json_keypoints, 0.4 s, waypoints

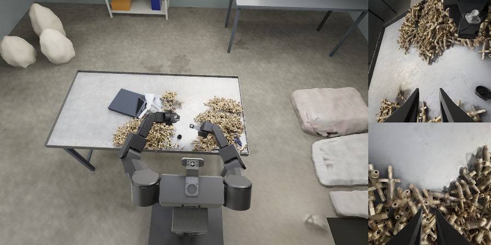R 509 -76 77, 29 12 -95, 94 -22 26, 16. L 549 97 194, 39 -70 -59, -86 -4 -51, 26. Camera -194 29 1373, 52 2 -86, 5 -100 1
{"right": {"points": [473.3, -90.3, 190.5, 491.6, -71.9, 71.9, 525.8, -79.8, 81.5]}, "left": {"points": [501.5, 181.4, 264.6, 529.0, 95.9, 181.8, 568.2, 97.9, 205.4]}}

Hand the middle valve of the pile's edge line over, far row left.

{"right": {"points": [508.2, -46.3, 180.4, 500.4, -60.6, 60.1, 536.5, -54.9, 62.7]}, "left": {"points": [557.7, 163.9, 277.3, 549.9, 88.8, 181.1, 588.3, 71.7, 203.0]}}
